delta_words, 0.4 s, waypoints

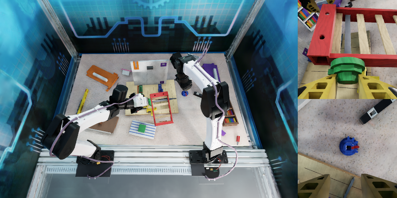R 195 829 549, 22 96 14, 44 3 -90, 32. L -32 807 420, 82 49 30, 16 31 -94, 21. Camera 942, -2 88 48, 100 2 0

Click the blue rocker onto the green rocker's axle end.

R right 1 down 3 near 4 tipnear 1 open 1 L right 0 tipaway 0 close 21
